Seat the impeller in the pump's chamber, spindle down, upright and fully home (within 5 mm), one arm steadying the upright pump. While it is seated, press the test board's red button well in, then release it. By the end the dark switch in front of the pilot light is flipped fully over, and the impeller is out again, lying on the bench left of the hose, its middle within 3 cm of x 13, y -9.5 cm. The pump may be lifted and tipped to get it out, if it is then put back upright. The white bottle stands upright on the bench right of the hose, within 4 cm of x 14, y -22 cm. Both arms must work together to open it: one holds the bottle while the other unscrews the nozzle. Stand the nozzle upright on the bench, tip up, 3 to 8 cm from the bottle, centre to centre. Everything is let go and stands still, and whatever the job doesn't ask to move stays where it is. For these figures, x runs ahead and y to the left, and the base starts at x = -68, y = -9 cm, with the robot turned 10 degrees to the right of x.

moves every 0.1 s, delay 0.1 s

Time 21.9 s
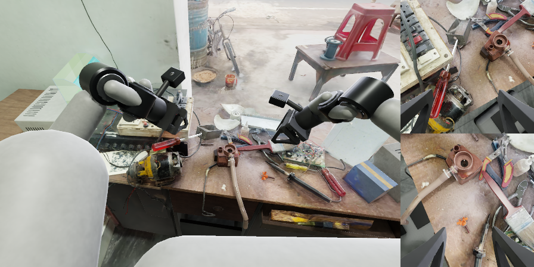C544 R560609356459588525550499586047e617560269 L487592356540577550579500438067e428577273

R501507500499496495500 L519501509501506501500e496478513
R501507500499496495500 L520502509501507501500e497477514
R500514497498494493500 L526505510500509501500
R499518496497492492500 L533507510500510501500
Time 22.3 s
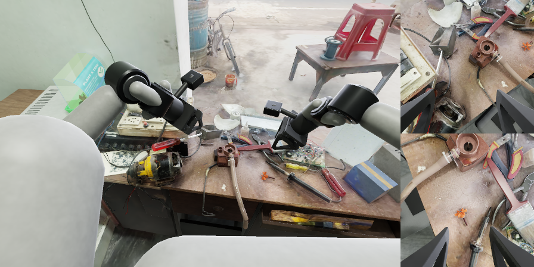C544 R561616355466592520544497590044e616558272 L497595359545578545571500430065e427570279

R499509500498495495500 L523500509501507500500
R500507501499495495500 L525501509501507499500e508487515
R500513499498494493500 L529507511501509500500
R498518495497493492500 L535510510500511500500
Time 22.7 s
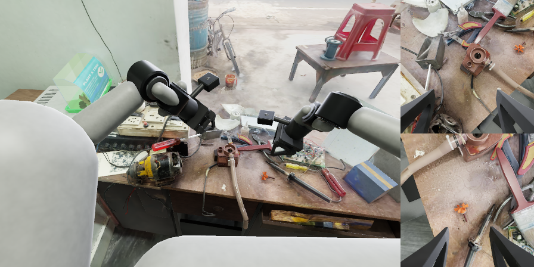C544 R561622354474595514536496593044e615556274 L508599362549578539563500422065e430565285

R498510499498495495500 L525501508501508499500
R499508501499495495500 L519508510501507500500
R501513501499494493500 L519520512500510500500
R498519496497492493500 L522527513499511500500
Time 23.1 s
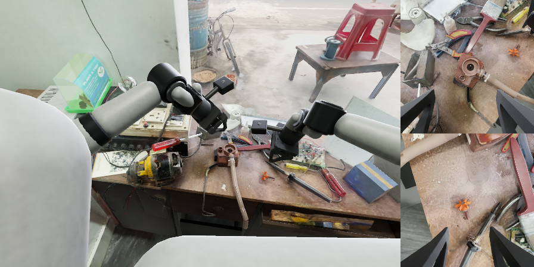C544 R561629353484598510527495596044e612556278 L518606367554578532551500414065e436562291

R498511498497495496500 L515514508500507500500
R499508501498495495500 L509514509501507500500
R501511503499494493500 L505524510501510500500
R498517499497493493500 L502533509499510501500
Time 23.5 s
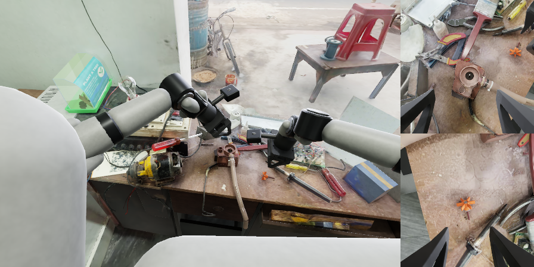C544 R561635352491599506519496598044e609557281 L521614372557578526541500409065e440562294

R498512498497495495500 L503523505499507500500
R499508501498496496500 L506516502500507500500
R500506503499496496500 L505515501501507500500
R500508501499496496500 L503518499500506500500
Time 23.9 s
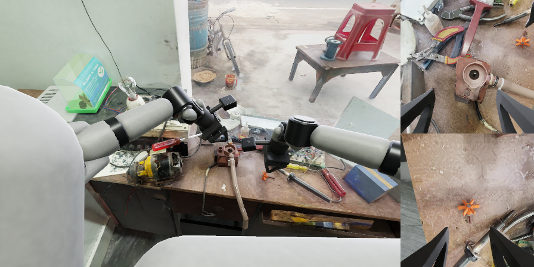C544 R561640351497600502513498599044e606558283 L522623373559578521534500406065e442562296

R498507499499497497500 L502515499499505500500
R499504500499498497500 L504512498499504500500
R500503501499498497500 L505511497499503500500
R500502501 L504509497499503500500
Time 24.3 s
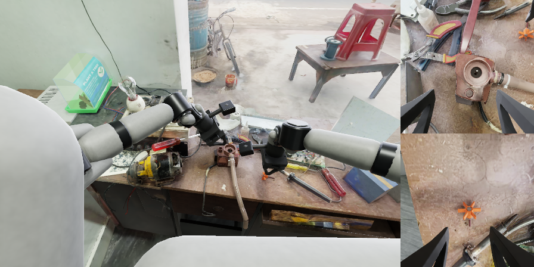C544 R560643351501600501509499600044e604559285 L521627374559578518529501404065e444563296

R500502500499498498500 L503510497499503500500
R500503500499498498500 L503510497500503500500
R500503500499498498500 L503510496499504500500
L504507496499503500500
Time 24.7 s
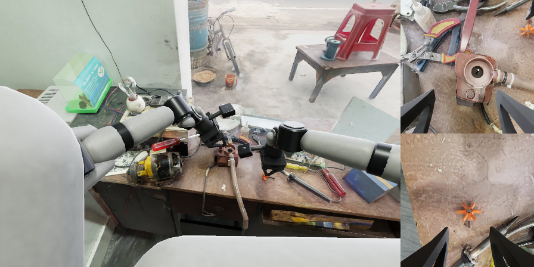C544 R560645351504600501507499600044e603559286 L521630374560578517526501403065e445564297

L503504497
L504501497
L503502497
L503502497
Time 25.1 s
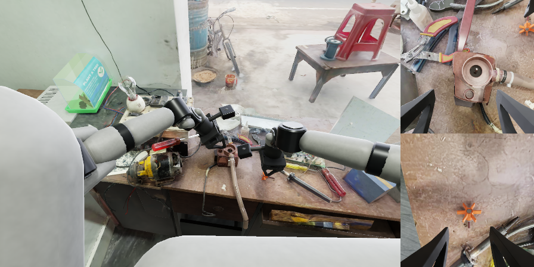C544 R560645351505600500506499600044e603559286 L521631374560579515525500403065e446564297

L503502497
L502501498
hold
hold
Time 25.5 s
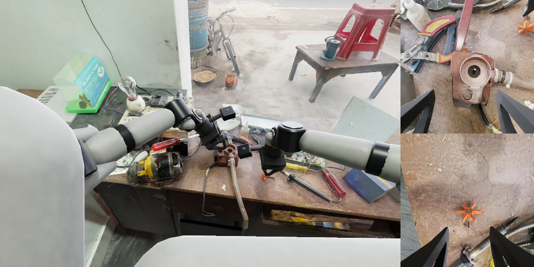C544 R561645351505600500506500600044e603559286 L522632374560579515524500403065e446565297

hold
R498508500 L499512498500501500500
R497516500500501500500 L498524497500502500500
R496519500 L497536496
R497520499 L498539496
R499513500 L501524498
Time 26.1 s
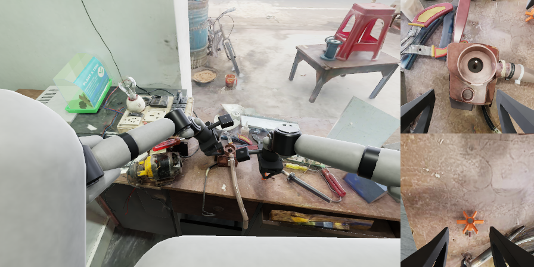C544 R560650351505600499506501600044e601562287 L521642373560579515522501403065e448569296

R499509501 L502512499
R499508503 L501506502
R499508502 L500504504
R500507501 L498504503
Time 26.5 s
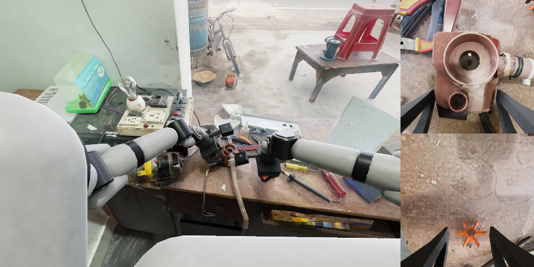C544 R560654351505600499506501600044e599565287 L522649372560579513521500402065e451572296

R500503501501501501495 L498502502499499499495
R500501502501501501495 L499499502500500499495
R500500502501500500492 L498497503500500500492
R500500501501500500492 L499497502500499500492
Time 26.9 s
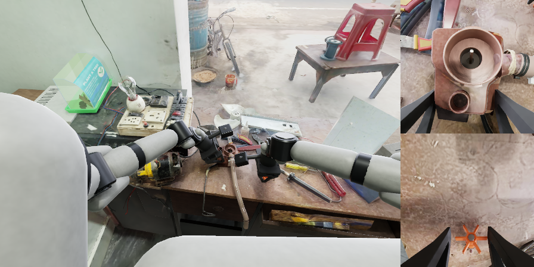C544 R560656351505600499507501600039e599566287 L522650372560579513521500402059e452573296

R500500501501501500492 L499498502500499500492
R500499502501501500492 L498498502500499500492
R499500500500500501492 L498498502500499500495
R499500500500500501495 L499498502500499500495
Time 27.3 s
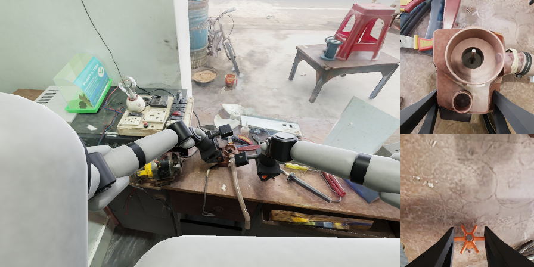C544 R560656351505600499507500600032e599566287 L522650372560579513521500402055e452573296

R500500500500500500506 L498498502500499500506
R500491499 L498498502
R500482499 L499499502
R499475500501502507500 L500498501
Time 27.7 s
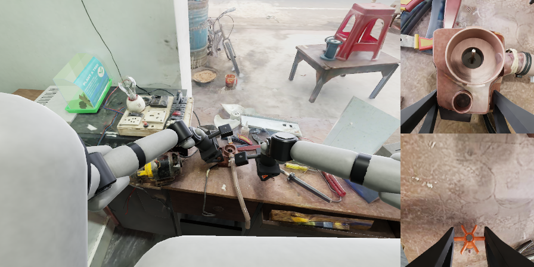C544 R559655351504600500507500600032e600565286 L522650372560579513522500402055e452573296

R501472502503503514500 L500498501
R506474503504504516500
R505479496502504516500
R500481496502503517500
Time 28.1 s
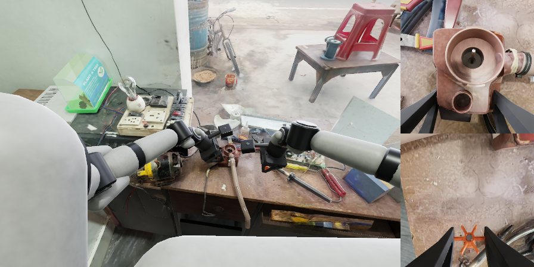C544 R558644353485599504511497599032e607562281 L522650372560579513522500402055e452573296

R498479501503503517500
R496480505503503516500
R492482506503503516500
R488484509504503517500
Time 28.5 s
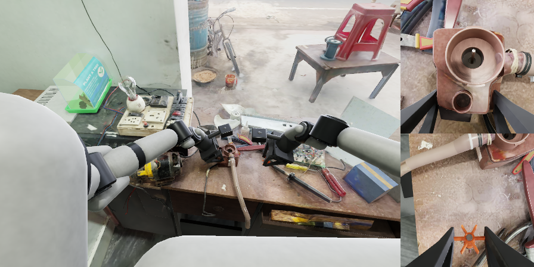C544 R556635355462592510517496598032e613561274 L522650372560579513522500402055e452573296

R486485510503503517500
R486489511503503517500
R485490513503504518500
R485493514503504518500
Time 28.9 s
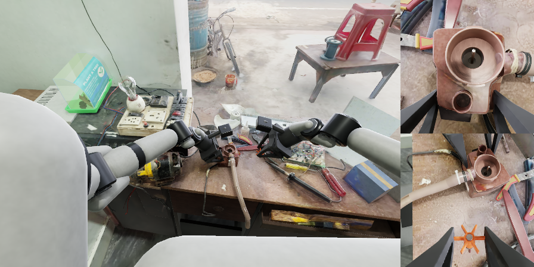C544 R551629359442579517522495597032e614564272 L522650372560579513522500402055e452573296

R481492514503503518500
R480492514503503517500
R481492515504504517500
R479494513504504518500
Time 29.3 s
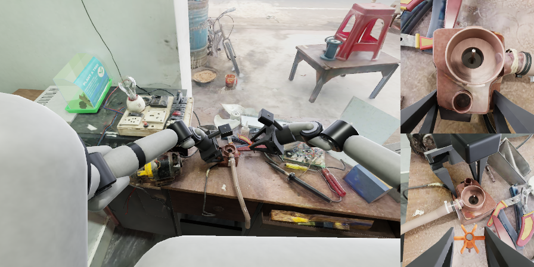C544 R544626365425562524528496596032e610572271 L522650372560579514522500402055e452573296

R478496511503503519500
R477499509503503519500
R477500508503503518500
R485500503502502511500
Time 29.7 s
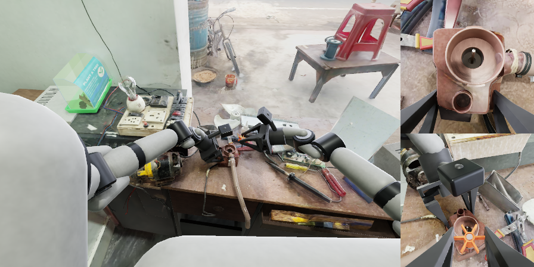C544 R536625370414540531534499594032e604581271 L522650372560579514522500402055e452573296

R487502503500500504500
R488502505
R488502506
R489500503
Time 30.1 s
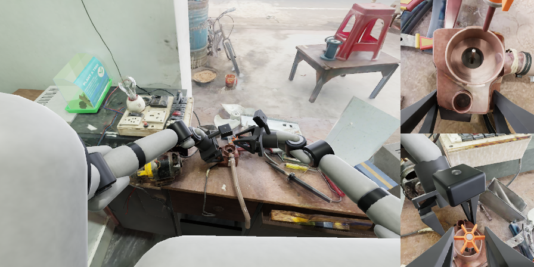C544 R532627372412534533535501594032e599586271 L522650372560579514522500402055e452573296

R494502502
R497503502
R497504502
R496505501
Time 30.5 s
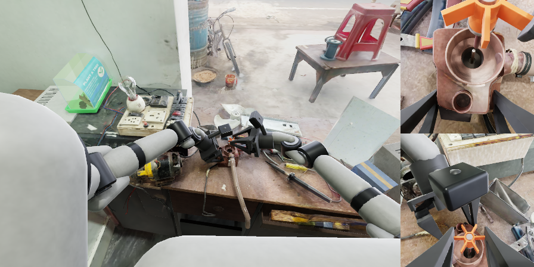C544 R530629373412534533535501594032e597587272 L522650372560579514522500402055e452573296

R496504501
R496502500
R497500500
R498498500
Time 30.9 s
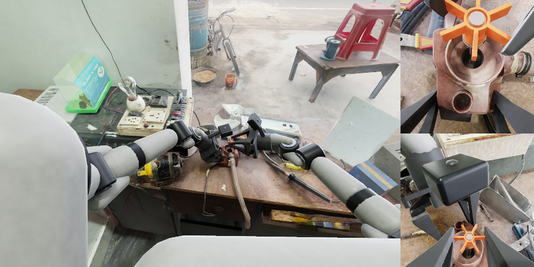C544 R529631373412534533536501593032e595588273 L522650372560579514522500402055e452573296

R499498499
R499498499
R498497499
R499498499
R500498500
R500498500
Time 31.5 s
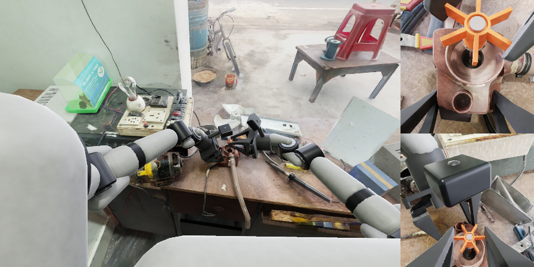C544 R529631373412534533535501594032e595588273 L522650372560579514522500402055e452573296

hold
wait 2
R499504500
R499508500
R500510500
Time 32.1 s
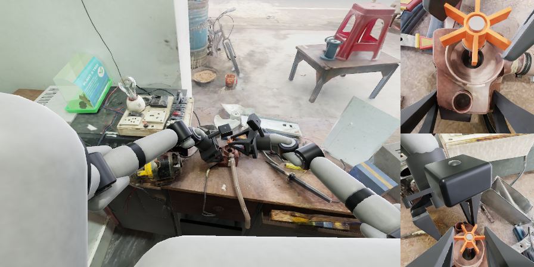C544 R529633373412534533535500594032e594588273 L522650372560579514522500402055e452573296

R499508499
R499507500
R500505500
R500506500
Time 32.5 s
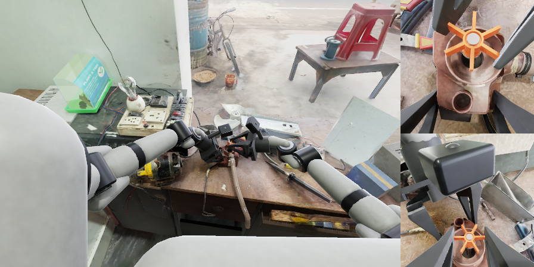C544 R528635373412534532534500594032e593589274 L522650372560579514522500402055e452573296

R500507499
R500506499
R500502499
hold
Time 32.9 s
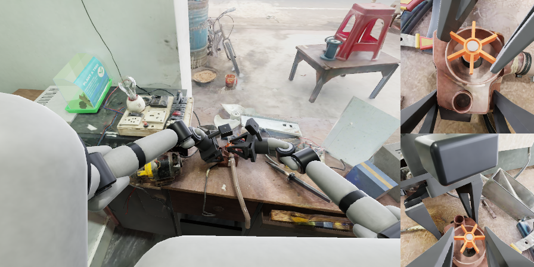C544 R528637373412534532534500594032e592589274 L522650372560579514522500402055e452573296

hold
R501501499500501500514 L500499500500500500504
R500501499500501500511
R501501500500501500506
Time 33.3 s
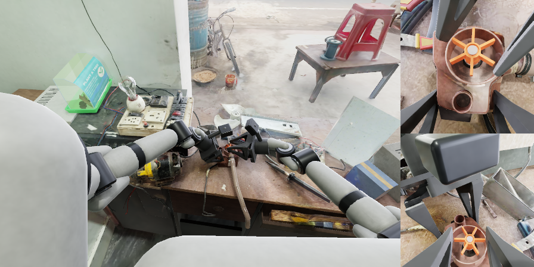C544 R528637373412534532534500594039e592590274 L522650372560579514522500402055e452573296

hold
hold
hold
R508493498
R516488495
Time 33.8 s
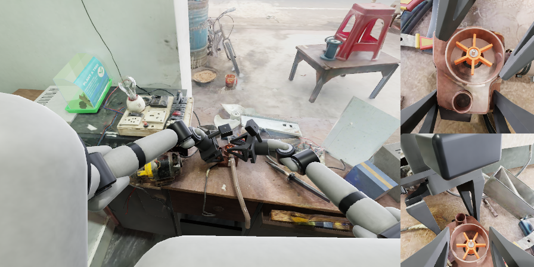C544 R528637372412534532534500594043e592589274 L522650372560579514522500402055e452573296

R514488496
R511495497
R504497496 L500499500500500500514
R503495497 L500499500500500500512
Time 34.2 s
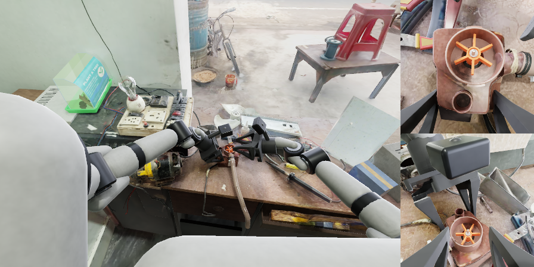C544 R533634371412534533535499594043e596588271 L522650372560579514522500402057e452572296

R503494498 L500485499500500500508
R505495499499500499500 L500470498
R504497498 L499462498
R503496498499497496500 L497463498
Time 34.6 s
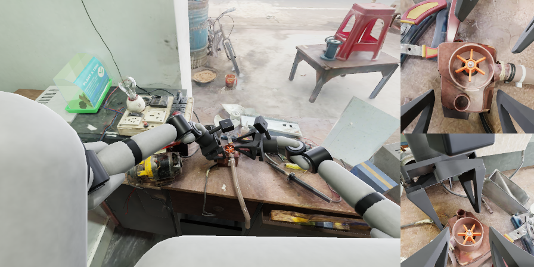C544 R534632371412534533535499594043e598587271 L523642372562578514522500402066e449570296

R502495499499495493500 L497466496
R503494500499494491500 L497466497
R500491500500494492490 L497465497
R500493499499494491490 L498464497
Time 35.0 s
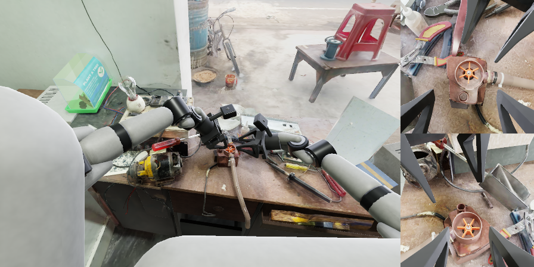C544 R536631371414543528530498595040e600584272 L523627372561578514522500402066e444563296

R500495498499494491495 L498465497499499502500
R499494500499494491491 L494465498499498502500
R499494502499494491491 L490464498500498501500
R498493502499494491495 L486465500
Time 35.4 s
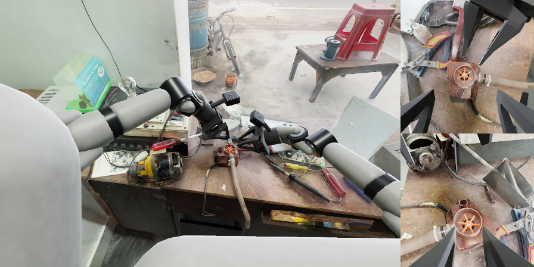C544 R536630370418554521523496597026e601580276 L522614370560579513523499403066e440556296

R497494502499494491491 L476473501500497501481
R496495502499494491491 L468481500500497501481
R496496502499494492494 L464487499499497502491
R495495502500494492494 L463493498499498501484
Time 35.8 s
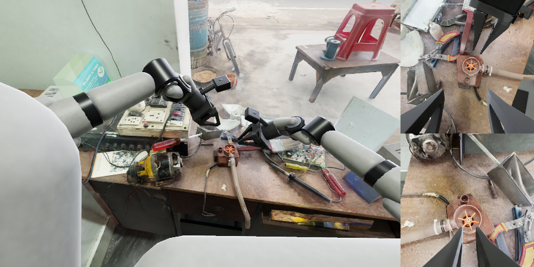C544 R536629371425564515514494599014e601575280 L513604371559579516527500404046e434550293

R496497502499494491494 L464495498499499501484
R496498502499495491500 L461499499499498501492
R496497503499495492500 L461501498499498501484e484496484
R495498502499494492500 L462501498499498500484e485497484
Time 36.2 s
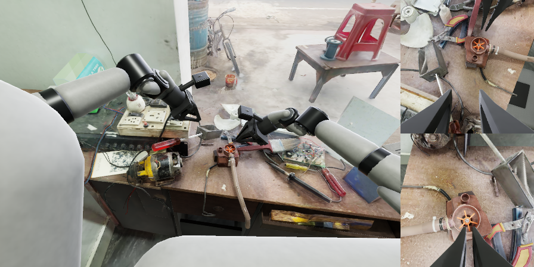C544 R534628372432573509506494600006e600572284 L498601371558579518529501404025e427545288

R496499502498495491500 L463504496498498501492
R495500501498495491500 L461505497498498501489
R495500501499494491500 L461501500499498500489
R496500501499494491500 L460502500498497500500
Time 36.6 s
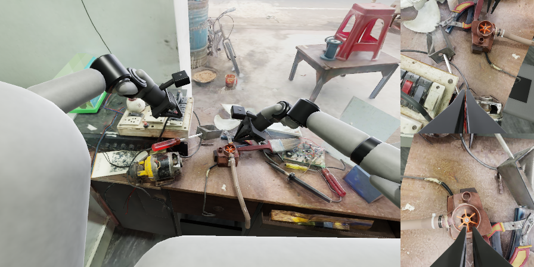C544 R533629372441581503498495600006e597569289 L484600372558579519530501405001e422543282

R497501500499495491500 L460504500498497501500
R497501500499495492500 L462503503
R497502499499495492500 L462502504499498501500
R497502499499495491500 L463503508
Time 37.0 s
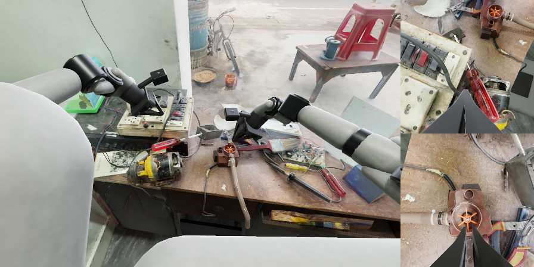C544 R532631372451587499491496599006e594566292 L470600373557579521533500406000e419541279

R497502499499495492500 L465504511499498501500
R497500500499496493500 L470504511
R499500500499497494500 L483503507499499500500
R498500500499498497500 L490508504
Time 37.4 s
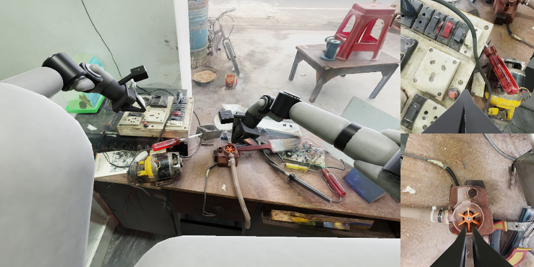C544 R532632372461592495484499599006e591564295 L455601378555580522536501407000e419541279

R499501500 L493512503
R500501499 L493514502498499500500
R499501499 L495512502
R499501498 L496509502
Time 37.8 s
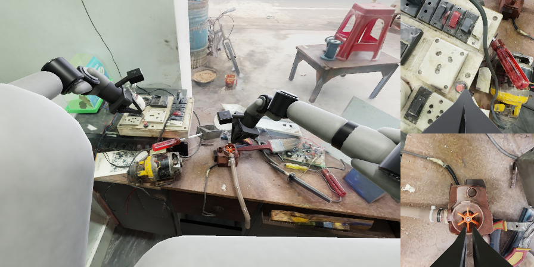C544 R531633373462592495484499599006e590564296 L452604380555581522538500407000e420543280

R499501498 L497507502
L497508500
R499500499 L497508500
R499501499 L496508501
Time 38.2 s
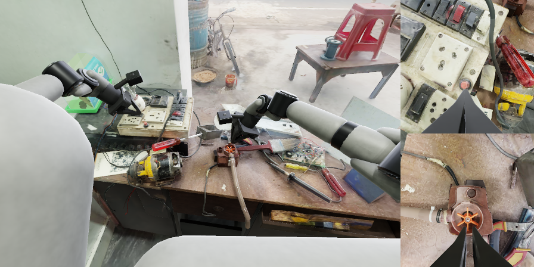C544 R531633373462592495484499599006e590564296 L450606381555581523538500407000e421545281

L498506500
L500504499
L501502498
L501502498
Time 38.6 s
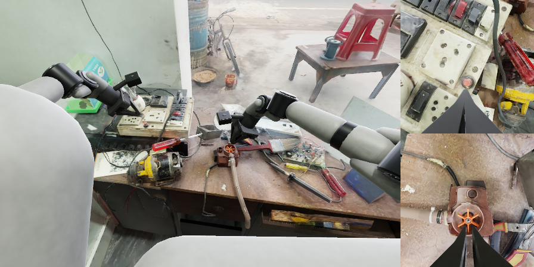C544 R531633372462593494484499599006e590564296 L449608381555580522538500407000e421546282

L501502498
L501502498
L500502499
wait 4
R498502499 L506508502
R497505499 L510514503
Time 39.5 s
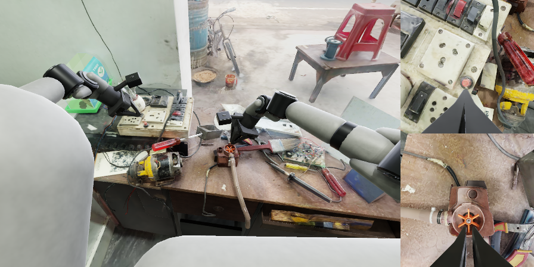C544 R531633372463593494484500599006e589564296 L450608381555581522537500407000e422546282

R497505499 L513515504
R498504499 L508511504
R497506499 L504509502
R496507500 L503510501
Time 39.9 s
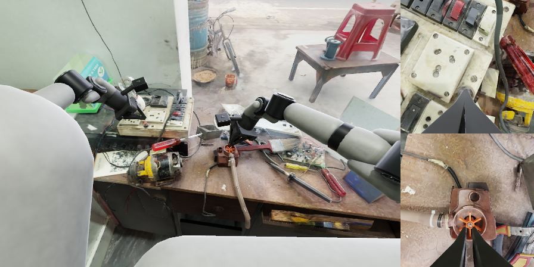C544 R530635372463593493483500599006e589565296 L453613383555580521537499407000e424549284

R496506500 L502509501
R497505500 L502508501
R497505501 L501507501
R498504501 L500506501
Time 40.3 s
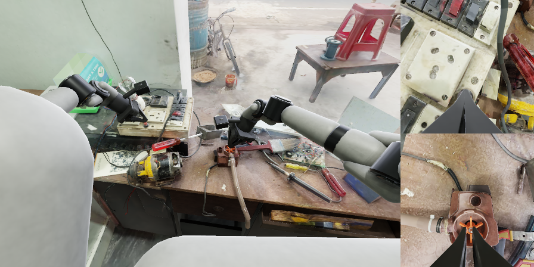C544 R529637371463593493483501599006e588566296 L454616383555581521537499407000e424551285

R498503501 L500506500
R498503501 L500507501
R498502501 L500505501
L500505500
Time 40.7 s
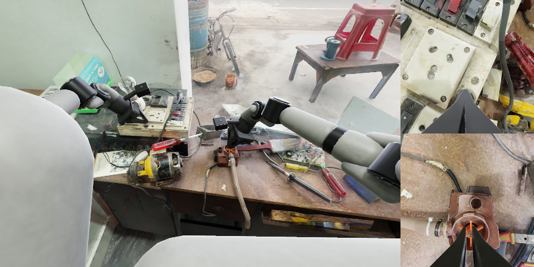C544 R528638371463593493483501599006e587566296 L454618383556580522537499407000e425552285

L499505499
L499504499
L499504499
L499504499
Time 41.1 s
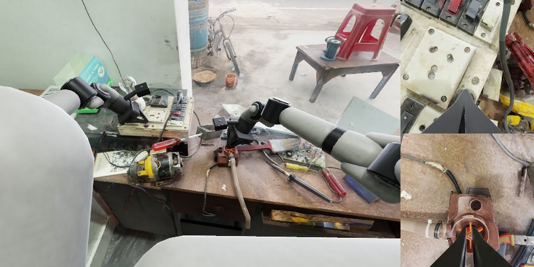C544 R528638371463593493483500599006e587567296 L454618383556580521537499407000e425552285

L499504500
L499504499
L499504499
L499504500
L499504500
L499504499
L499504499
L499504499
R500501501 L499492499500498500506
R500503501500501500500 L499480499
R499503500 L513477504501502497500
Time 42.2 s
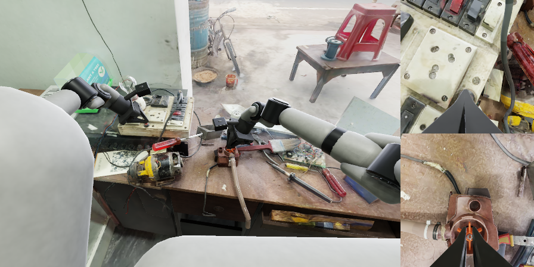C544 R528639372463593494483500599006e587567296 L454617383555580522538500408000e425552285

R499503500 L525478510502506495500
L523483509502505495500
R499501500 L527487511502505495500
R498501500 L530489514503505495500
